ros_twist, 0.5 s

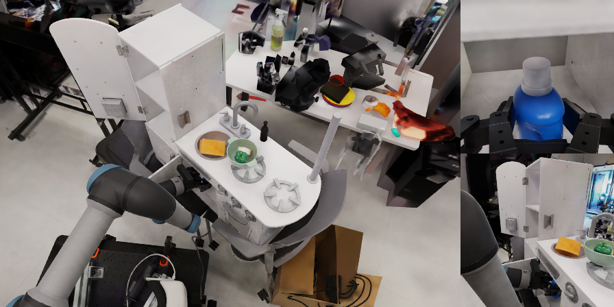R 757 -123 85, 71 -61 -34, -65 -76 -1, 42. Camera 47 -404 1304, 56 14 -81, 24 -97 -1

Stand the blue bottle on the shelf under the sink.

twist: {linear: {x: 0.008, y: -0.004, z: -0.003}, angular: {x: -0.02, y: -0.02, z: 0.01}}
gripper: {position: 0.082}
